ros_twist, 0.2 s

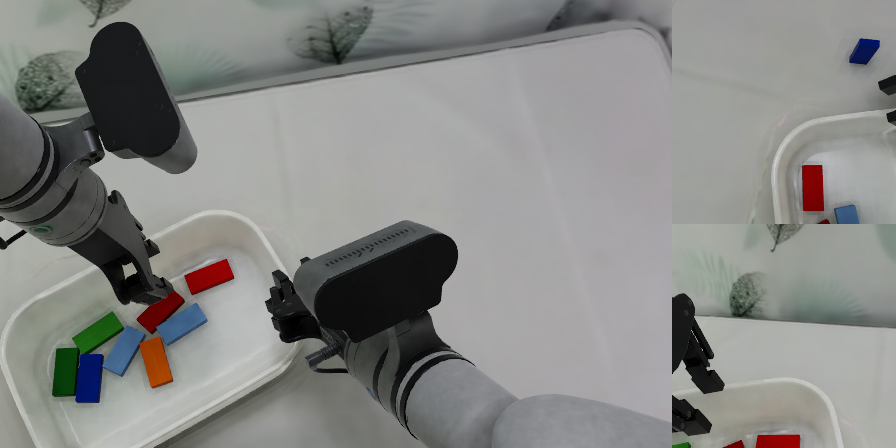R 402 32 82, 67 37 -64, 38 -92 -13, 20. L 418 151 102, 6 -20 -98, -96 -28 0, 30. Camera 139 33 747, 42 -5 -91, -13 -99 0

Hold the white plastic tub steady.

right_twist: {linear: {x: 0.005, y: 0.019, z: -0.039}, angular: {x: 0.00, y: 0.00, z: 0.00}}
right_gripper: {position: 0.021}
left_twist: {linear: {x: 0.000, y: 0.000, z: 0.000}, angular: {x: 0.00, y: 0.00, z: 0.00}}
left_gripper: {position: 0.030}
